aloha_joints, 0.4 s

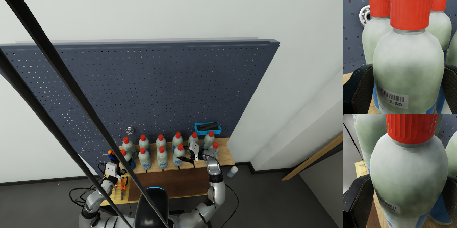R joints -84 -69 25 21 57 43 74, 325 -104 461, 23 93 -27, 97 -24 0, 58. L joints -10 73 57 -38 -109 54 24, 278 191 466, 96 -28 -1, -28 -96 -1, 57. Camera -41 -61 1145, 70 2 -72, 4 -100 1
[-0.177, 1.272, 0.998, -0.671, -1.903, 0.945, 0.419, 0.70, -1.462, -1.208, 0.434, 0.369, 1.001, 0.750, 1.285, 0.71]

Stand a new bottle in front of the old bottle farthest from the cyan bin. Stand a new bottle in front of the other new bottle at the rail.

[-0.170, 1.261, 0.994, -0.676, -1.888, 0.934, 0.417, 0.93, -1.476, -1.200, 0.460, 0.391, 0.983, 0.734, 1.323, 0.93]
